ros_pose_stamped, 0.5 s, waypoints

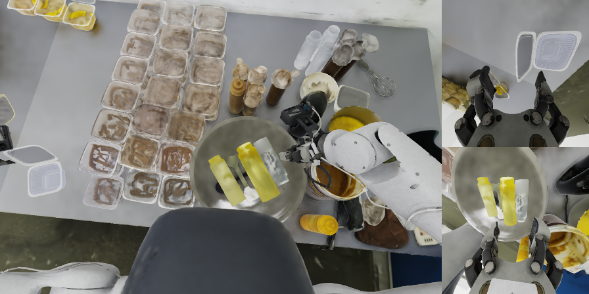R 377 -187 250, 16 33 -93, 52 -83 -21, 67. L 311 689 188, 36 -10 -93, -90 -31 -31, 86. Camera 192 -2 907, 26 3 -97, 11 -99 0
right_pose: {position: {x: 0.3772, y: -0.1866, z: 0.2497}, orientation: {x: -0.948, y: -0.255, z: -0.125, w: 0.142}}
right_gripper: {position: 0.0674}
left_pose: {position: {x: 0.3105, y: 0.6887, z: 0.1884}, orientation: {x: -0.792, y: 0.582, z: -0.175, w: 0.067}}
left_gripper: {position: 0.0855}

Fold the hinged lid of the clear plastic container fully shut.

right_pose: {position: {x: 0.3774, y: -0.1868, z: 0.2497}, orientation: {x: -0.948, y: -0.256, z: -0.126, w: 0.141}}
right_gripper: {position: 0.0685}
left_pose: {position: {x: 0.3185, y: 0.6820, z: 0.1553}, orientation: {x: -0.793, y: 0.578, z: -0.179, w: 0.072}}
left_gripper: {position: 0.0320}
